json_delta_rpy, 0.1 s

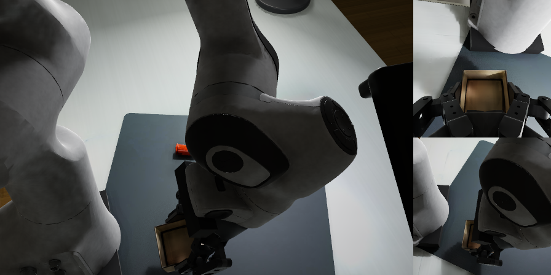R 153 -75 66, -52 21 -83, 5 98 21, 64. Camera 91 -432 700, 19 64 -74, 96 -28 0

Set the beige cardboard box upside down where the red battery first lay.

{"arm": {"position": {"x": 5.6, "y": 0.8, "z": -0.2}, "rotation": {"roll": 1.9, "pitch": -3.0, "yaw": 2.6}}}
